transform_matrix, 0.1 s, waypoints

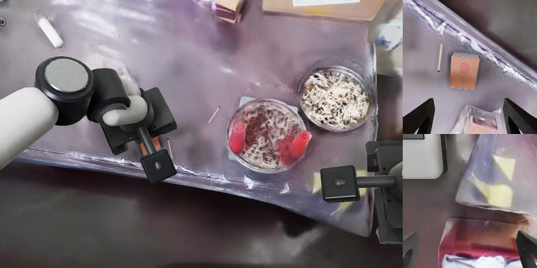R 298 -174 158, -1 1 -100, 100 0 -1, 89. L 420 187 83, 0 1 -100, -44 90 1, 62. Camera 182 84 739, 35 0 -94, 1 -100 0
right matrix: -0.003 1.000 -0.011 0.298 1.000 0.003 0.005 -0.174 0.005 -0.011 -1.000 0.158; gripper: 0.089
left matrix: -0.897 -0.441 0.001 0.420 -0.441 0.897 0.007 0.187 -0.004 0.006 -1.000 0.083; gripper: 0.062

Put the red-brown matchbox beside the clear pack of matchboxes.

right matrix: -0.004 1.000 -0.011 0.298 1.000 0.004 0.006 -0.173 0.006 -0.011 -1.000 0.158
left matrix: -0.927 -0.375 -0.001 0.425 -0.375 0.927 0.001 0.183 0.000 0.001 -1.000 0.069
